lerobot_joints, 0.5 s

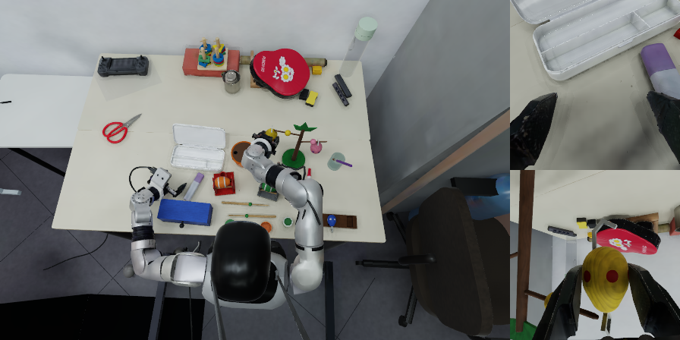R joints -127 -21 124 14 -6 19 58, 428 -45 187, 75 -31 -59, 38 92 0, 40. L joints -5 54 13 9 -21 24 -51, 312 299 36, 71 -40 -58, -53 -84 -7, 83. Camera -5 -18 1004, 35 2 -94, 6 -100 0
{"right_j1.pos": -127.0, "right_j2.pos": -21.2, "right_j3.pos": 124.2, "right_j4.pos": 13.7, "right_j5.pos": -6.5, "right_j6.pos": 19.3, "right_j7.pos": 58.1, "right_grip.pos": 48, "left_j1.pos": -5.4, "left_j2.pos": 53.7, "left_j3.pos": 13.4, "left_j4.pos": 8.7, "left_j5.pos": -20.6, "left_j6.pos": 24.0, "left_j7.pos": -51.0, "left_grip.pos": 100}

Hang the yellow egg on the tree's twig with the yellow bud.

{"right_j1.pos": -126.7, "right_j2.pos": -25.5, "right_j3.pos": 126.0, "right_j4.pos": 8.3, "right_j5.pos": -8.0, "right_j6.pos": 21.3, "right_j7.pos": 56.0, "right_grip.pos": 0, "left_j1.pos": -5.4, "left_j2.pos": 53.7, "left_j3.pos": 13.4, "left_j4.pos": 8.7, "left_j5.pos": -20.6, "left_j6.pos": 24.0, "left_j7.pos": -51.0, "left_grip.pos": 100}
